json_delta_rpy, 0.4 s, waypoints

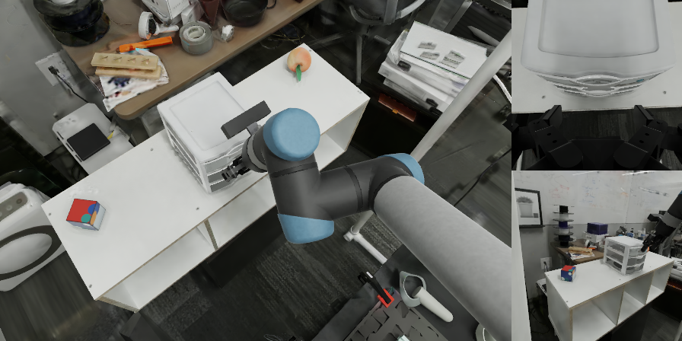R 567 -69 164, 42 -2 -91, -6 -100 0, 84. Camera 270 155 844, 35 -29 -89, -64 -77 0

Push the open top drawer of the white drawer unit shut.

{"arm": {"position": {"x": -2.1, "y": 0.4, "z": 2.1}, "rotation": {"roll": 0.2, "pitch": -0.4, "yaw": -0.2}}}
